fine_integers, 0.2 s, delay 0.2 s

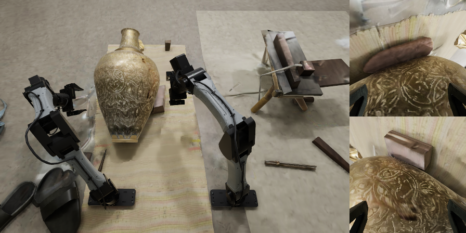R 419 15 231, 40 41 -82, -86 -13 -49, 97. L 419 444 151, 51 -41 -76, 86 15 49, 97. Camera -139 -10 950, 51 1 -86, 1 -100 0
41868,1485,23060,-19956,15626,-953,9696,41903,44435,15116,16869,17537,742,9736

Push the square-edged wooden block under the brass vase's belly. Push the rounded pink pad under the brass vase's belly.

done
